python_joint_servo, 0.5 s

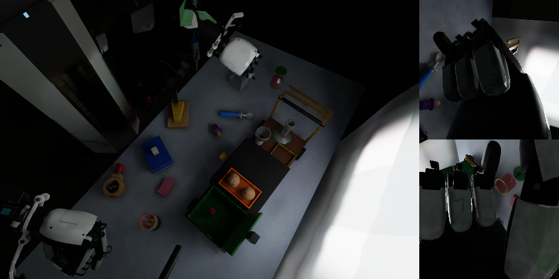R joints -76 -27 37 16 52 -115, 394 -327 150, 25 -25 -94, -70 -71 0, 35, tips 39 97 68, 40 38 74, 23 74 8, 39 72 -5, 53 72 -17. L joints 63 -33 31 113 56 -45, 323 385 123, 2 15 -99, 100 -1 2, 54, tips 28 -111 74, 30 -32 77, 19 -74 9, 32 -73 -5, 47 -73 -20. Camera 578 -108 717, -26 32 -91, 77 63 0
right.servo_j([-1.320, -0.466, 0.647, 0.271, 0.909, -2.003])
right.gripper.move(0.035)
right.move_thumb(0.039, 0.097, 0.068)
right.move_index(0.040, 0.038, 0.074)
right.move_middle(0.023, 0.074, 0.008)
right.move_ring(0.039, 0.072, -0.005)
right.move_little(0.053, 0.072, -0.017)
left.servo_j([1.105, -0.574, 0.537, 1.974, 0.973, -0.777])
left.gripper.move(0.054)
left.move_thumb(0.028, -0.111, 0.074)
left.move_index(0.030, -0.032, 0.077)
left.move_middle(0.019, -0.074, 0.009)
left.move_ring(0.032, -0.073, -0.005)
left.move_little(0.047, -0.073, -0.020)

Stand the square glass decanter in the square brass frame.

right.gripper.move(0.040)
right.move_index(0.040, 0.039, 0.073)
left.servo_j([1.216, -0.548, 0.522, 2.037, 1.011, -0.881])
left.gripper.move(0.052)
